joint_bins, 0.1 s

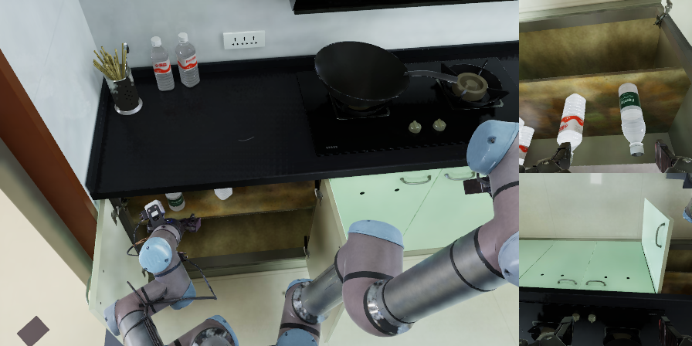R joints -19 -74 1 -11 -60 -109, 155 -557 406, 50 -10 -86, 4 100 -9, 88. L joints -63 -57 -148 -21 66 24, 433 128 -58, 75 -8 -65, 11 99 0, 87. Camera -262 -51 1083, 59 -7 -80, -11 -99 0

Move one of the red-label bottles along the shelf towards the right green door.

128 128 128 128 128 128 255 122 117 129 142 134 124 254
